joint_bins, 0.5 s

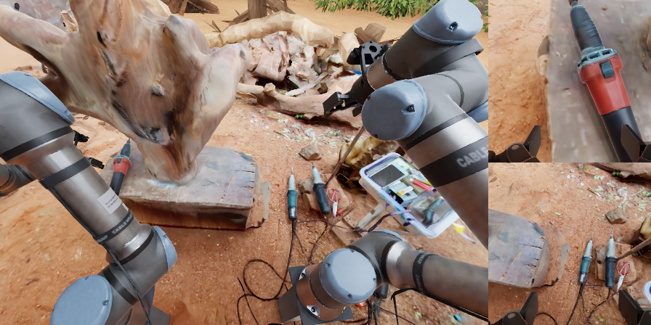R joints -72 -54 -112 -78 81 15, 374 -358 545, 47 0 -88, 2 -100 1, 88. L joints -45 -125 -106 -32 68 60, 612 572 110, 36 -18 -92, -31 -95 6, 88. Camera -100 6 891, 66 -13 -74, -12 -99 6

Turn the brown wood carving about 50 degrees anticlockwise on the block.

128 128 128 128 128 128 255 147 118 183 30 113 213 255
